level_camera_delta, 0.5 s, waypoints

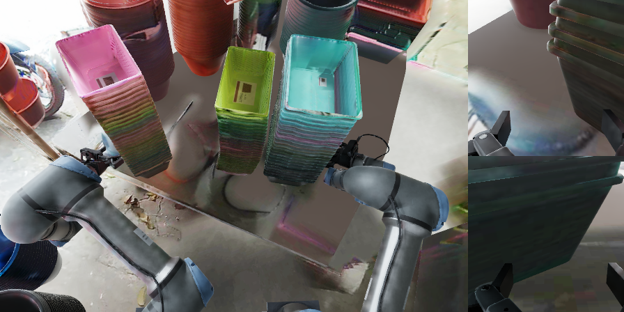R 411 1130 646, -75 36 56, 60 1 80, 88. L -521 1124 627, 25 46 85, 96 -1 -27, 87. Camera 1188, 2 88 47, 100 -2 0

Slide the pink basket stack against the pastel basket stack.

R584476488500500500500 L508541504500500500501
